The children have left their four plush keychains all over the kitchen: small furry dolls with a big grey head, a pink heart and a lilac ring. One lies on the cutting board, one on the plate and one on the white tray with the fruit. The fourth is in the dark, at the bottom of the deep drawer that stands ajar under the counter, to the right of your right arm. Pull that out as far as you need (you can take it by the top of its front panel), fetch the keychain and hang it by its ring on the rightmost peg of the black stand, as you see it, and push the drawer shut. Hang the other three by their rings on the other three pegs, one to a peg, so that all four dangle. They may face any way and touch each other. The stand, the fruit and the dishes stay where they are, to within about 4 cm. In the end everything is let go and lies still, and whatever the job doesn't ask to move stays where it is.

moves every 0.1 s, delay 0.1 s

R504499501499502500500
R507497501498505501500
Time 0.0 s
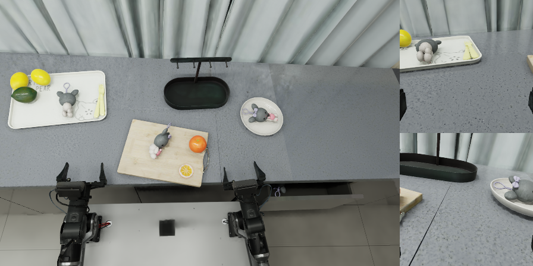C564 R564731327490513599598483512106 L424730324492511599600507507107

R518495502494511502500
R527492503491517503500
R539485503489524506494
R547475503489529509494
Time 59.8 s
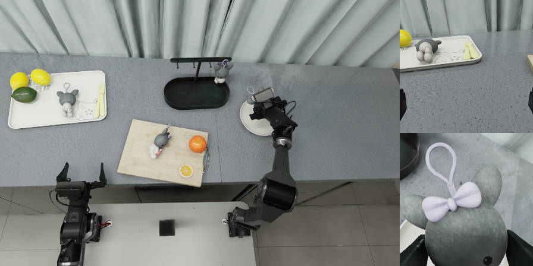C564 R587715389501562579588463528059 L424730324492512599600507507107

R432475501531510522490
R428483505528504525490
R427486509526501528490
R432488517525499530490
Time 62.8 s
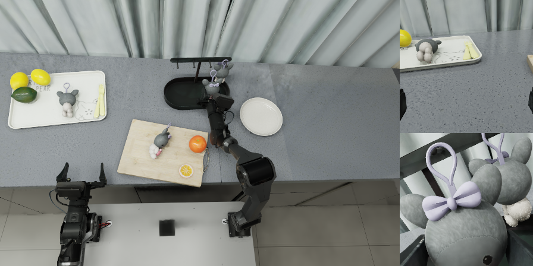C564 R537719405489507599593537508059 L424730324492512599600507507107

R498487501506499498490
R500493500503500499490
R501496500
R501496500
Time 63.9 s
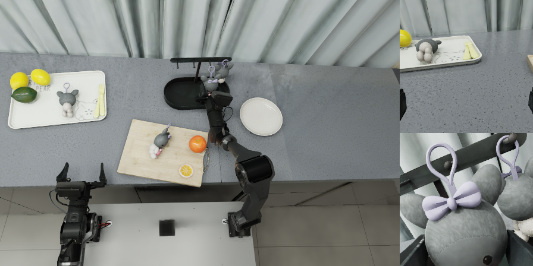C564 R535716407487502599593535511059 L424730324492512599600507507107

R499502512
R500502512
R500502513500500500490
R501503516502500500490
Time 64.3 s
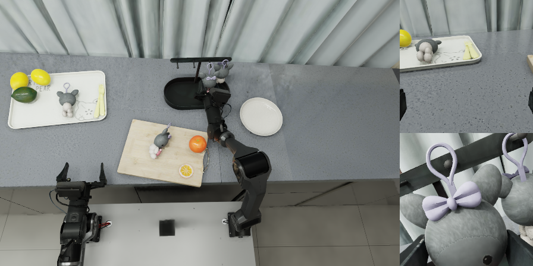C564 R534717412487501599593535512059 L424730324492512599600507507107

R500503518504500500490
R500502515504500501490
R501498511504500501490
R501495506504500501490
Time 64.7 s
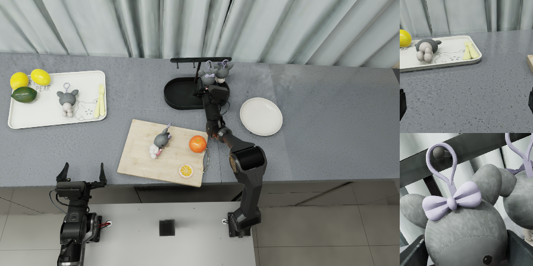C564 R533720417487499599593534512059 L424730324492512599600507507107

R502494502
R502494500
R502494500
R502494500
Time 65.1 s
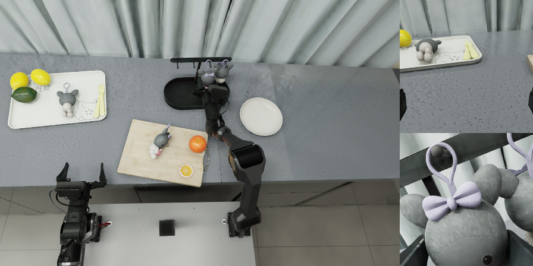C564 R533720418487497599593534513059 L424730324492512599600507507107

R502494500
R502494499
R502494499
R502494499
R502495499
R502495499
R502494499
R502495499
R502495500
R502495499
R502495499
R502495500
R502495499
R502494499
R503495499
R503495499
R502495499
R502495499
R502495499
R502495499
R502495499501500501516
R502495499501500501516
R502495499501500501513
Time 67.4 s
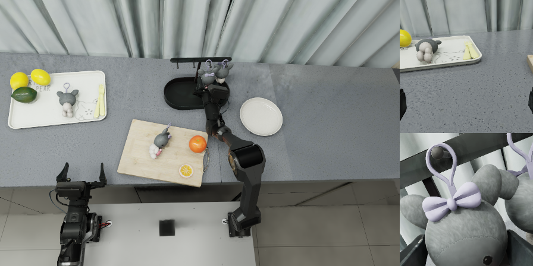C564 R533720418487497599593534513066 L424730324492512599600507507107

R502496499
R501496499
R501497499
R501497499
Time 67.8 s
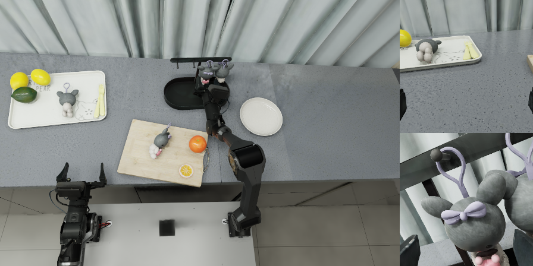C564 R533719418487496599593535514073 L424730324492512599600507507107

R501497499
R501497499
R501497499
R501497499
R501497499
R500498499
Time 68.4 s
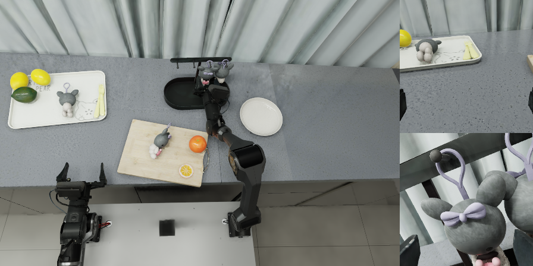C564 R533719418487496599593535514073 L424730324492512599600507507107

R500499500
hold
hold
R500500495498500499460 L499500501498500500500
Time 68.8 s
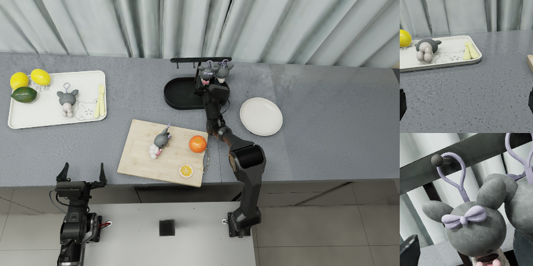C564 R533718418487496599593535514073 L424730324492512599600507507107

R501500491497500498460 L499500502496499500500
R502501478494498495471 L497498505492498500500
R503504468491497492490 L496494507489498500500
R505506457489496490500 L493488512486496500500
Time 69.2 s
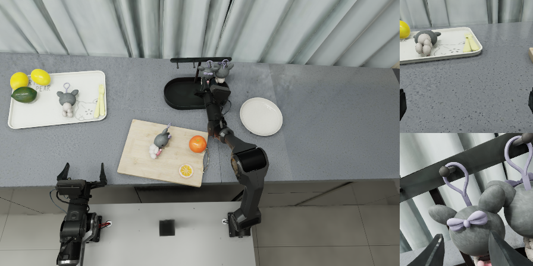C564 R534716414486497599593534514032 L423732325491519598600506508107

R507505452489496488500 L491486517483495500500
R520506449489498486500 L488485523481495500500
R531508448488500485500 L487484527481494500500
R545509450488504485500 L484482533481494500500
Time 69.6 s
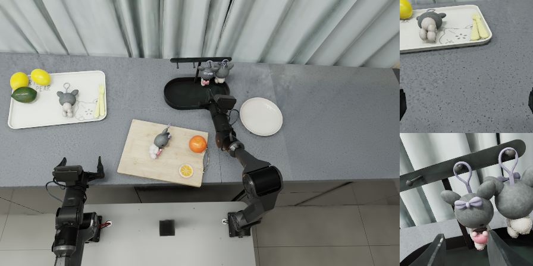C564 R539712397483507598596524515030 L420730330486539591599507512107

R554510453489507485500 L482481536481494499500
R557511457489509485500 L478479541482494499500
R556512458489510486500 L477478544483494499500
R549514464489510487500 L477477547485495498495
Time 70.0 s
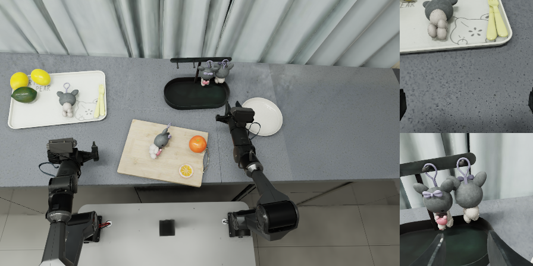C564 R557708381492514599599510506030 L414725343481559578598509517107

R544517469490510489500 L477476547486496498495
R536519477490509491500 L476474546489497498495
R529520482490508493500 L477474545491498498500
R520521489491506496500 L479472543493499498500
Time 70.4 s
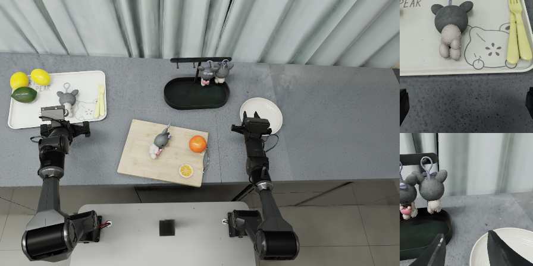C564 R572705370505516599600498495030 L405721361479572566597509520101

R514522495491504498500 L480470542495499498500
R508523500492503500500 L482471538496500498500
R504523503492501501500 L484473535496501498500
R502523505492500501500 L486481531494503497500
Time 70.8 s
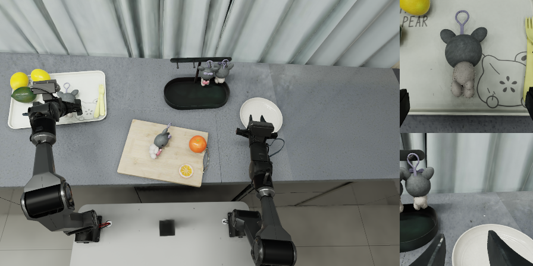C564 R576704366510517598599493491030 L397718378480579559597509521101

R502523505492501503500 L488487528493503496500
R501523506492501503500 L492499521490504495500
R501522506493501502500 L495507515488505493500
R501522506493501503500 L501509506488506493500
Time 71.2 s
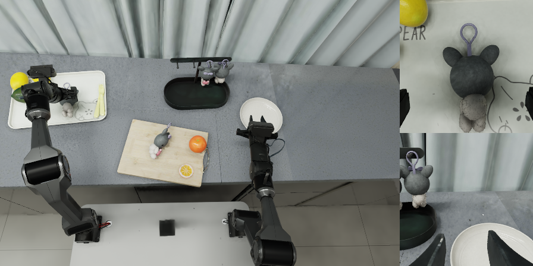C564 R577705366510517598599493491030 L390724390486586549598506518101

R500522506493500503500 L505507499490505493500
R500522506493500503500 L507495494494504495500
R500522506493500503500 L508485492497503497500
R501522506493500502500 L508474491500503498500
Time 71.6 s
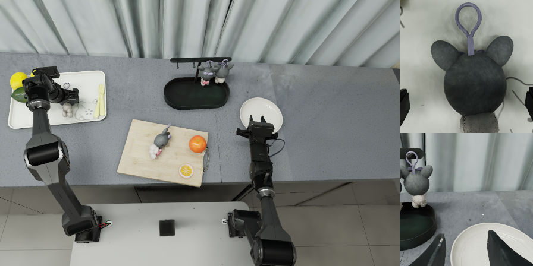C564 R577705366510517598599493491030 L389737394494593536599501514101

R501522506493501502500 L508469490502502499500
R501522506493501502500 L508466490503502499500
R501522506493501502500 L508466489503501499500
R500522506493500503500 L508466489503501499500
